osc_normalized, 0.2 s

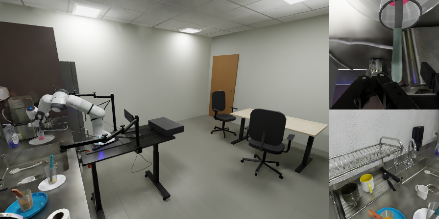R 540 -532 358, 1 -70 -72, 100 1 0, 53. Camera 267 1637 984, -54 -80 -26, -83 56 0

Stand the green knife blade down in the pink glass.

[0.002, 0.110, 0.175, -0.007, -0.003, 0.003, -0.99]
